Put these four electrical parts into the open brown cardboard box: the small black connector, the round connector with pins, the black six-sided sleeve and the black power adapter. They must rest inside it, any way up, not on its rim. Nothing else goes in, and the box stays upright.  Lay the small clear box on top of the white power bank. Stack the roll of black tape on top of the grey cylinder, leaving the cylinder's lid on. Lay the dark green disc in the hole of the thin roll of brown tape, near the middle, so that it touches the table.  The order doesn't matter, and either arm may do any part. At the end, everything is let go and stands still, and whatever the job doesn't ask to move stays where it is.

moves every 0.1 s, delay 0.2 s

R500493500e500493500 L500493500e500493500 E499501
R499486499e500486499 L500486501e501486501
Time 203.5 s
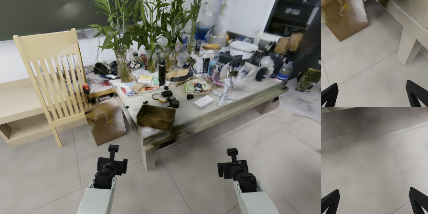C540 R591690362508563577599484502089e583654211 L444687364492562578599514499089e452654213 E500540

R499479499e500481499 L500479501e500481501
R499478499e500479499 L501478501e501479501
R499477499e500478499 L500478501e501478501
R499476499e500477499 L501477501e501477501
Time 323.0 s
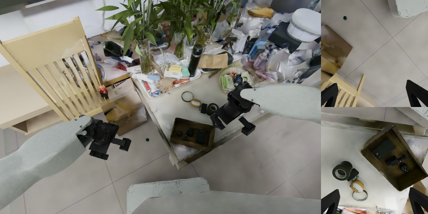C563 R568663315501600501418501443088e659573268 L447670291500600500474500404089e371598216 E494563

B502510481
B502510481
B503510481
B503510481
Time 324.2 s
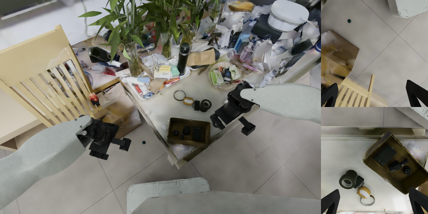C563 R570665315501600501417501444088e661575267 L449672293500600500473500404089e372600218 E494563

B503510481
B503510481
B502510481
B502510482
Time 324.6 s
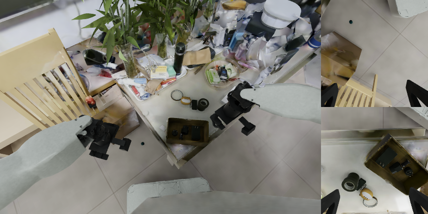C564 R568663313501600501417501444088e658573264 L447671291500600500473500404089e370598216 E494563

B502510482
B503510481
B503510481
B503510481
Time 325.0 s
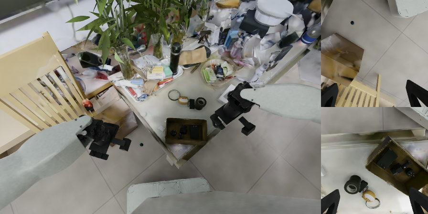C564 R568663313501600501418501443088e658573265 L446671290500600500473500404089e370598216 E494563

B502510481
B502510482
B502510482
B503510482
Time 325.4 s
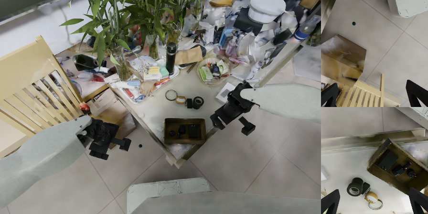C564 R568664316501600501418501443088e659574268 L447672293500600500473500404089e371599218 E494563

B503510481
B503511481
B502511481
B502511481
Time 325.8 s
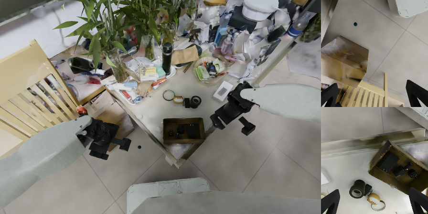C564 R568664316501600501418501443088e659574268 L447672293500600500473500404089e371599218 E494563

B502510481
B502510481
B503510482
B503510481
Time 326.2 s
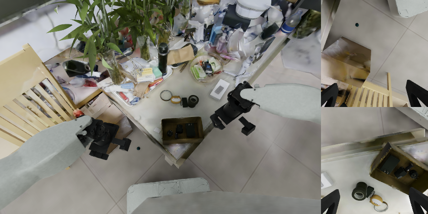C564 R568664316501600501418501443088e659574268 L447672293500600500473500404089e371599218 E494563

B503510482
B502510481
B502510481
B502510481
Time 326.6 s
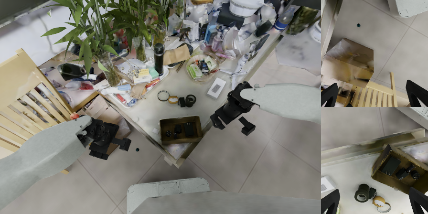C563 R567663317501600501418501443088e658573269 L447671293500600500474500404089e371598218 E494563

B502510481
B502511482
B502511482
B502511481
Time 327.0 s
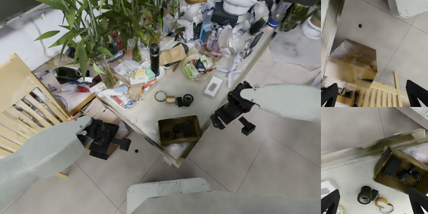C563 R572662315501600501417501444088e662572267 L451669293500600500473500404089e374597218 E494563

B502510481
B502510481
B502510481
B502510482
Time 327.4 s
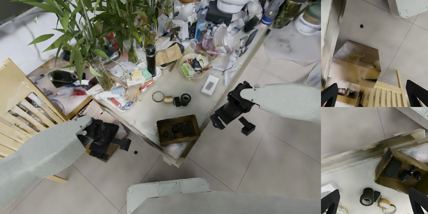C564 R567663312501600501417501444088e658573263 L446670289500600500473500404089e370598214 E494563

B502510482
B502510482
B503511481
B503511481
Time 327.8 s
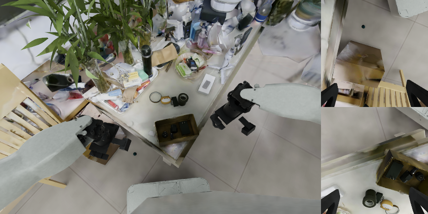C564 R567663312501600501418501443088e658573264 L446670288500600500474500404089e370598213 E494563

B502511481
B502510481
B502510481
B502510481
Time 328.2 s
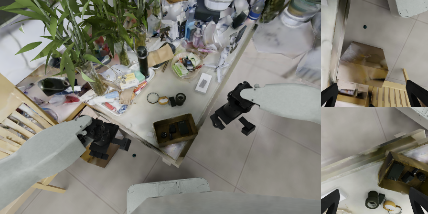C564 R569664311501600501418501443088e659574264 L448671288500600500474500404089e372599213 E494563

B502510481
B502510482
B502511482
B502511482
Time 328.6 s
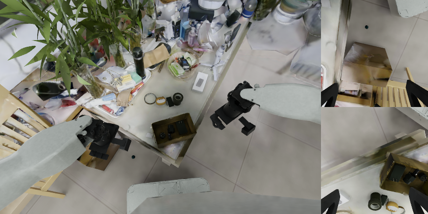C564 R569664311501600501418501443088e659574263 L448671288500600500473500404089e371599214 E494563

B502511482
B502511481
B502510481
B502510481
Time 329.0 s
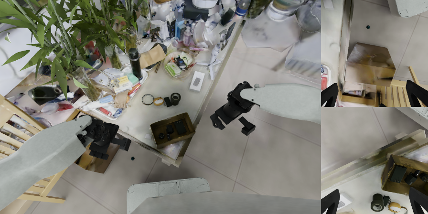C564 R568660313501600501418501443089e658570264 L447668289500600500473500404089e370595214 E494563

B502510481
B502510481
B502510481
B502510482
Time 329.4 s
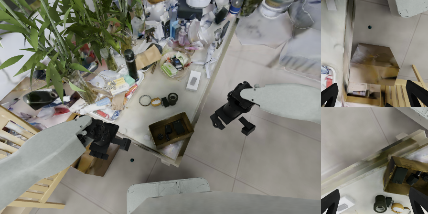C563 R570658315501600501418501443089e661569267 L449666291500600500474500403089e373594215 E494563

B502511482
B502511482
B501511481
B501510481
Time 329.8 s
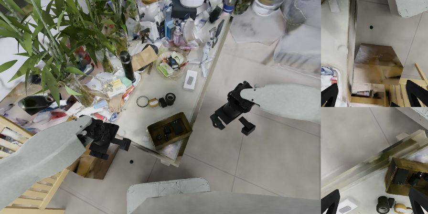C564 R571665308501600501417501445089e661575258 L450673287500600500472500404089e372600214 E494563

B501510481
B502510481
B502511481
B502511482
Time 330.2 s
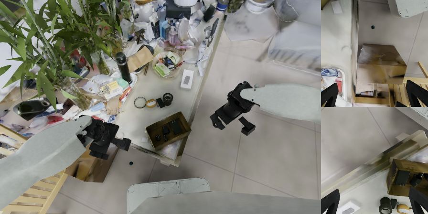C564 R571665308501600501417501444089e661575259 L450673287500600500472500404089e372600213 E494563

B502511482
B502510482
B502510481
B502510481
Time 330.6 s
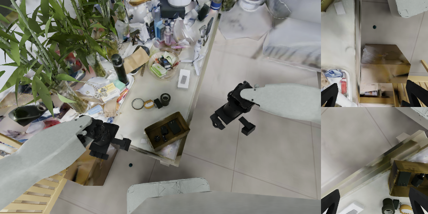C563 R572659312501600501418501443089e663570264 L451667289500600500473500404089e375595214 E494563

B501510481
B501511481
B501508487
B501506493
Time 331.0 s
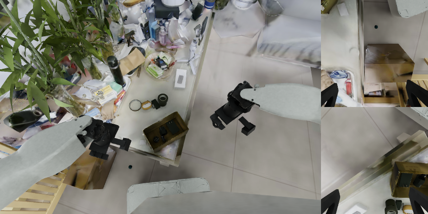C563 R572659312501600501418501443089e663570265 L451667289500600500474500403089e375595213 E494563

hold
hold
hold
hold
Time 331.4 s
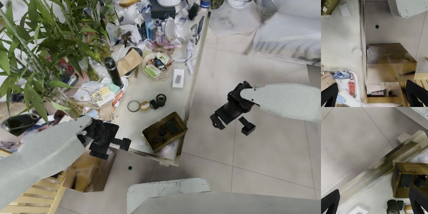C564 R568660312501600501418501442089e659571265 L447668288500600500474500403089e372596212 E494563

R499505500e500506500 L500506500e500505500
R499513500e500513500 L500513500e500512500
R500518497e501518500 L500517499e499518500
R500522499e501522501 L501520500e499523501
R501524500e501523500 L501523499e499525500
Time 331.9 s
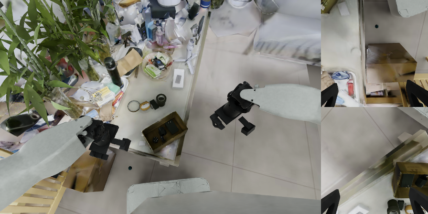C564 R568662312500600501418501443089e659573265 L447671287500600499475499403089e372597211 E494563

R500522499e501523501 L501522499e499524501
R500523500e501524501 L501523500e498526502
R500523502e501524501 L500523501e499525501
R499523502e500524500 L500523500e499524501
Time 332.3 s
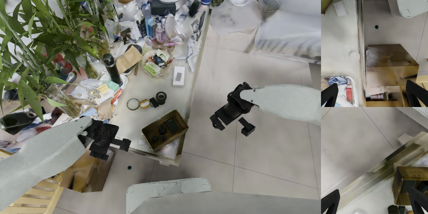C563 R568666313500600501418501443089e659576265 L447675288500600499475499403089e372601213 E494563

R500523499e500523500 L501521499e499523501
R501524500e501524500 L501522500e499525501
R501523501e501524500 L500523500e499525501
R500522499e501523500 L501521500e499523501
